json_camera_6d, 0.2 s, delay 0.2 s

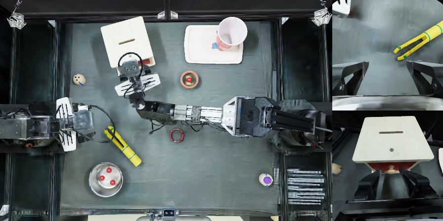R -116 -158 815, -23 -73 64, 96 -28 2, 54. L -244 39 717, 43 -1 90, 18 98 -7, 62. Camera 849, -1 -8 -100
{"right": {"position": [-0.116, -0.158, 0.815], "rotation": [-0.171, -0.617, -0.768, 0.958, -0.285, 0.016], "gripper": 0.054}, "left": {"position": [-0.244, 0.039, 0.717], "rotation": [0.885, -0.191, -0.425, 0.177, 0.982, -0.074], "gripper": 0.062}}

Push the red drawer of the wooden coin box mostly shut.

{"right": {"position": [-0.116, -0.161, 0.813], "rotation": [-0.165, -0.611, -0.774, 0.959, -0.284, 0.019], "gripper": 0.054}, "left": {"position": [-0.245, 0.039, 0.717], "rotation": [0.885, -0.190, -0.425, 0.176, 0.982, -0.073], "gripper": 0.063}}
